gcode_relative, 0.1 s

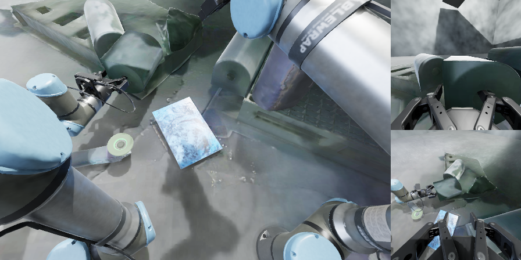R 581 -51 489, 44 49 -75, 74 -67 0, 58. L 656 307 210, 95 -29 -10, -29 -96 0, 88. Camera 72 2 745, 49 -3 -87, -2 -100 2

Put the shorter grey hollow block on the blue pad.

T2 G91 G1 X0.3 Y1.9 Z0.4 A-0.2 B0.0 C-0.5 S87.2
